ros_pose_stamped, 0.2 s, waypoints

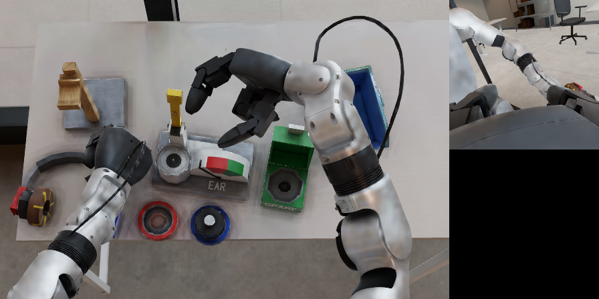R 347 14 276, -62 76 -20, 78 58 -21, 55, tips -28 53 130, -29 118 127, -56 47 56. L 375 177 27, 19 44 -88, 74 -65 -17, 37, tips 12 56 126, 11 99 131, 44 34 51. Camera 39 1 1029, 34 -1 -94, -3 -100 0
right_pose: {position: {x: 0.3469, y: 0.0136, z: 0.2757}, orientation: {x: -0.407, y: -0.659, z: -0.208, w: 0.598}}
right_gripper: {position: 0.0549}
right_thumb: {thumb_x: -0.0276, thumb_y: 0.0532, thumb_z: 0.1297}
right_index: {index_x: -0.0293, index_y: 0.1178, index_z: 0.1270}
right_middle: {middle_x: -0.0563, middle_y: 0.0472, middle_z: 0.0560}
left_pose: {position: {x: 0.3746, y: 0.1766, z: 0.0267}, orientation: {x: -0.889, y: -0.383, z: -0.182, w: 0.171}}
left_gripper: {position: 0.0369}
left_thumb: {thumb_x: 0.0119, thumb_y: 0.0556, thumb_z: 0.1258}
left_index: {index_x: 0.0107, index_y: 0.0993, index_z: 0.1313}
left_middle: {middle_x: 0.0439, middle_y: 0.0342, middle_z: 0.0515}

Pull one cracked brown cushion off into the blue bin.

right_pose: {position: {x: 0.3468, y: 0.0137, z: 0.2757}, orientation: {x: -0.406, y: -0.659, z: -0.208, w: 0.598}}
right_gripper: {position: 0.0600}
right_thumb: {thumb_x: -0.0274, thumb_y: 0.0540, thumb_z: 0.1297}
right_index: {index_x: -0.0291, index_y: 0.1171, index_z: 0.1270}
left_pose: {position: {x: 0.3756, y: 0.1810, z: 0.0188}, orientation: {x: -0.889, y: -0.383, z: -0.180, w: 0.172}}
left_gripper: {position: 0.0333}
left_thumb: {thumb_x: 0.0119, thumb_y: 0.0555, thumb_z: 0.1258}
left_index: {index_x: 0.0108, index_y: 0.0994, index_z: 0.1313}
